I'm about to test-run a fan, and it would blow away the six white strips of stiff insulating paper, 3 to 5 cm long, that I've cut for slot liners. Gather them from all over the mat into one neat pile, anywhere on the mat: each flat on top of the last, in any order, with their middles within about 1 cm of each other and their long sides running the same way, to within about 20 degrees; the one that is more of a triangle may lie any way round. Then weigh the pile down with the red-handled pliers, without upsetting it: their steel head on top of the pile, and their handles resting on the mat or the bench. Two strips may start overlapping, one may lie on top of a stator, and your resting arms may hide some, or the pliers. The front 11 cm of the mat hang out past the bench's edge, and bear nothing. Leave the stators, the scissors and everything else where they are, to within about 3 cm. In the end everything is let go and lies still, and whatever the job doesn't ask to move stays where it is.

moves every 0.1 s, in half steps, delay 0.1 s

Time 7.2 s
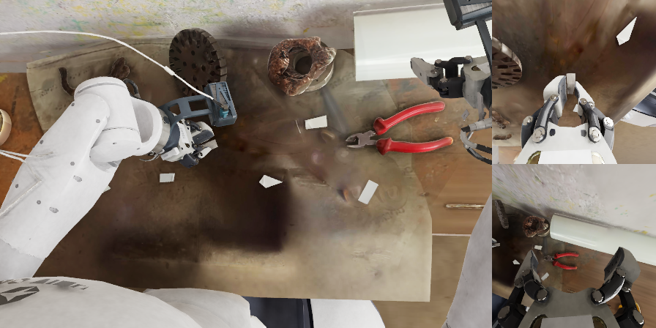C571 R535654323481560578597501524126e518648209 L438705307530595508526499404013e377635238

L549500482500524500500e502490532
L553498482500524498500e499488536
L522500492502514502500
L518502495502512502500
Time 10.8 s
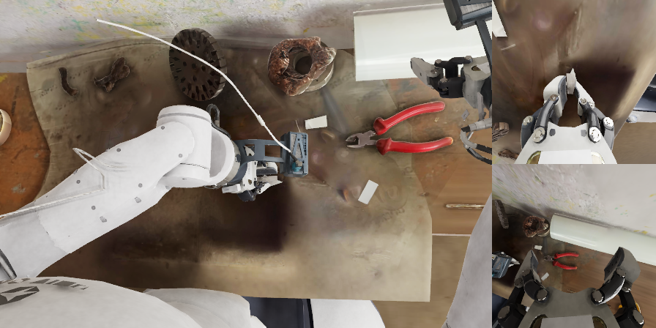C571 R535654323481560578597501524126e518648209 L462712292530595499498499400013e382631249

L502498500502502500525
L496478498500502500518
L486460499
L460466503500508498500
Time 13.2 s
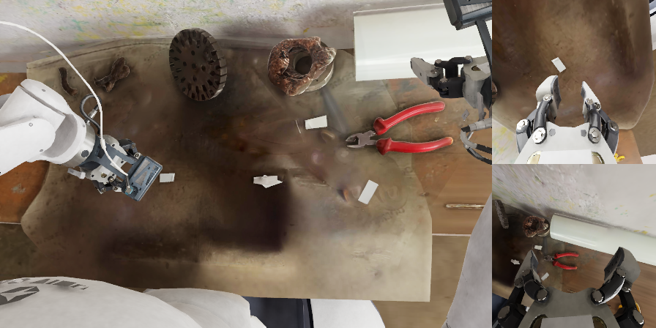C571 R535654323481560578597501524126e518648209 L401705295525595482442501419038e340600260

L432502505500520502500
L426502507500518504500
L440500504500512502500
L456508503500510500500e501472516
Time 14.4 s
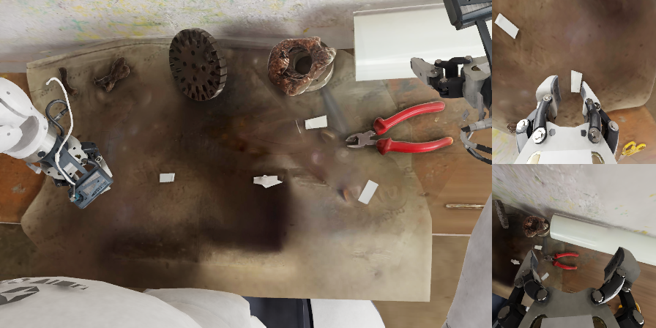C571 R535654323481560578597501524126e518648209 L380709296520595477424500434038e340591265

L492506501e509492511
L494502502
hold
hold
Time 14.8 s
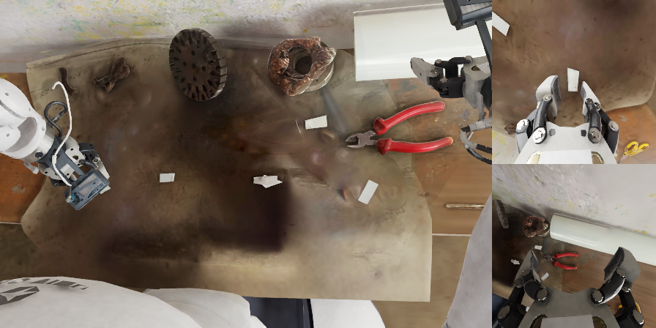C571 R535654323481560578597501524126e518648209 L379710296519595477423500436038e341590267

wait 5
L500504498
L498506496500502500500
L495510492
L493512492
L496510494
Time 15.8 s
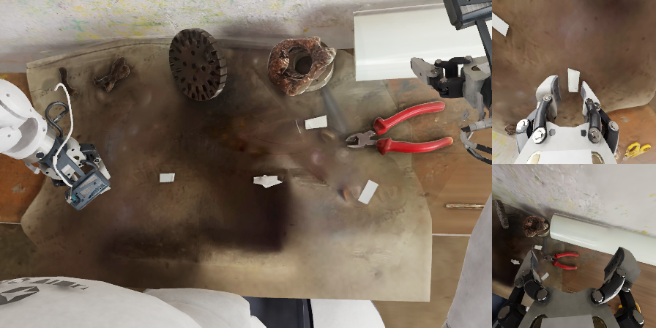C571 R535654323481560578597501524126e518648209 L379711296520595477423500436038e341591267

L498508496
L500508496
L498510496
L498510498
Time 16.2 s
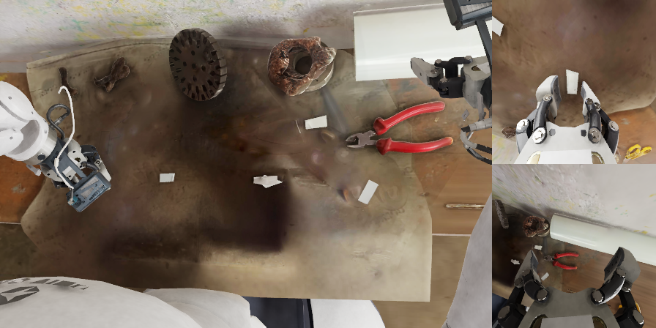C571 R535654323481560578597501524126e518648209 L379713296520595477423500436038e341591267

L498510498
L500500500
L500500500500500500500
L500498500
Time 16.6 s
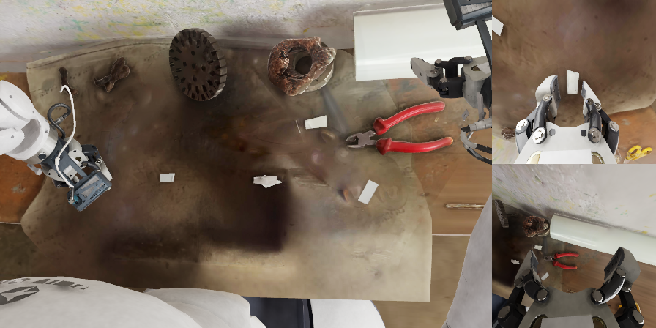C571 R535654323481560578597501524126e518648209 L379713296520595476423500436039e342592267

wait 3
L498502498500500500495
L498504500500500500495
L498504500500500500490
L498504498500500500490
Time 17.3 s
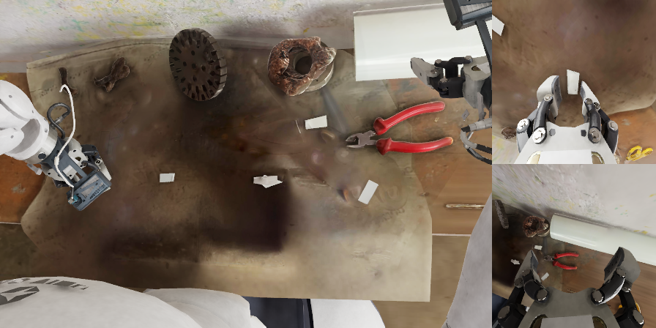C571 R535654323481560578597501524126e518648209 L379713296520595476423500436032e342592267

L500504498500500500490
L500504498500500500490
L502504498500500500490
L502502500500500500490
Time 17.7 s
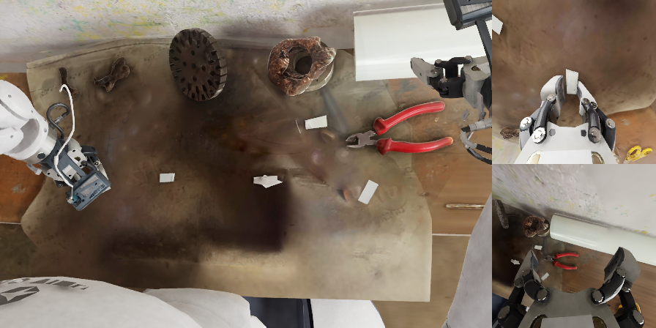C571 R535654323481560578597501524126e518648209 L379713296520595476423500436019e342592267

L502502500500502500490
L502502500500502500491
L502502500500500500495
L502502498502500500495
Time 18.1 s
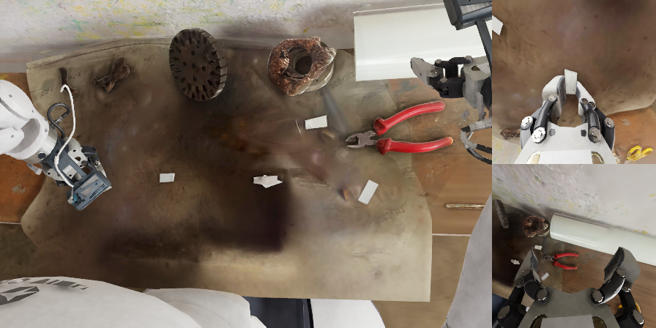C571 R535654323481560578597501524126e518648209 L379713296520595476423500436017e342592267

L500502498502500500495
L500502498500500500505
L504484498
L508464499
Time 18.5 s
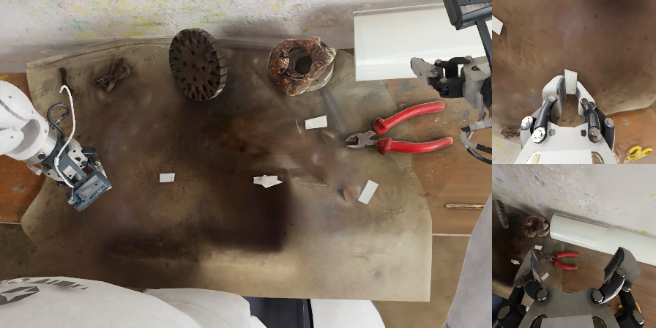C571 R535654323481560578597501524126e518648209 L379712295520595476423499436017e341591267

L534460502502490500500
L560468502502482500500
L570476495500482498500
L570488495500482498500
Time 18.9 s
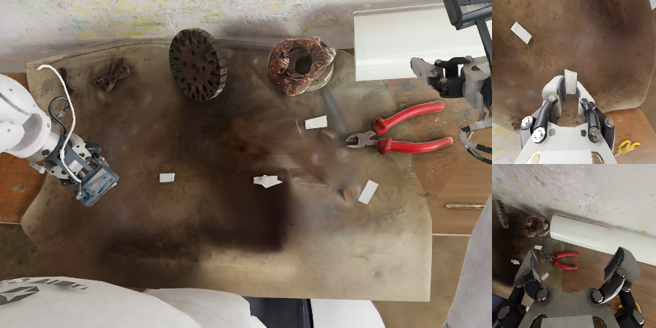C571 R535654323481560578597501524126e518648209 L388705295521595478430499429017e340590266

L572496495500482498500e515510509
L580500492500482498500e523512514
L576500494500482500500
L576500494500482500500
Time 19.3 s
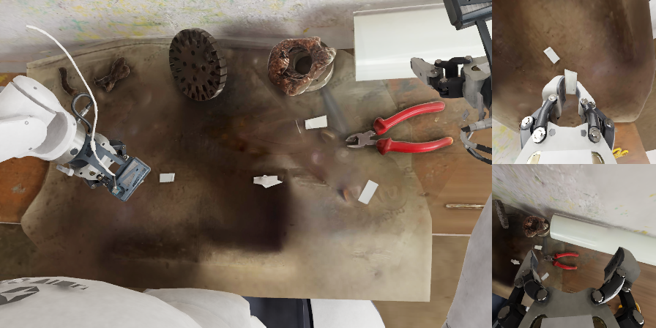C571 R535654323481560578597501524126e518648209 L402705295524595482442500419017e343593267

L580500492500482498500
L582500492500482498500
L580500492500482498500e536514519
L580498494500482498500e538512521
